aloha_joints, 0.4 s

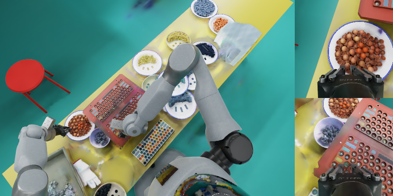R joints -145 -73 83 114 138 -16 46, 397 15 104, 30 17 -94, 61 -79 5, 20. L joints -25 -64 121 -47 -80 6 47, 636 239 31, 11 -32 -94, -95 -33 0, 14. Camera 154 26 1148, 25 -24 -94, -68 -73 0
[-0.435, -1.120, 2.119, -0.829, -1.403, 0.108, 0.828, 0.14, -2.524, -1.266, 1.450, 1.993, 2.415, -0.284, 0.811, 0.19]

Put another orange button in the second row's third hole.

[-0.435, -1.120, 2.119, -0.829, -1.404, 0.108, 0.827, 0.06, -2.534, -1.261, 1.461, 1.996, 2.412, -0.289, 0.833, 0.20]
